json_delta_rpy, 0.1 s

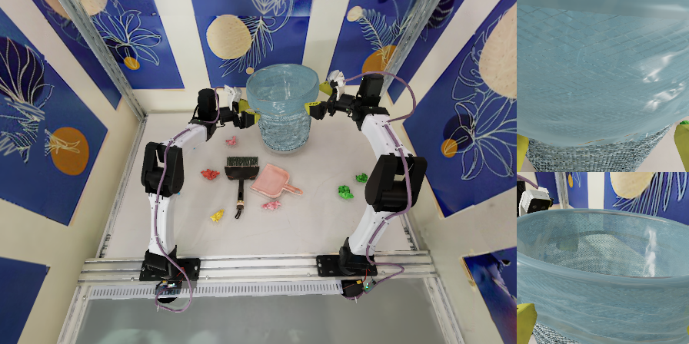R 521 -210 299, 55 82 -19, 83 -55 3, 96. L 541 5 219, 27 -95 -11, -91 -30 30, 97. Camera -108 -5 846, 51 0 -86, -2 -100 -1

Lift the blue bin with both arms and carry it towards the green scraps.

{"right": {"grip": 1.00}, "left": {"position": {"x": -0.5, "y": 0.1, "z": -0.2}}}
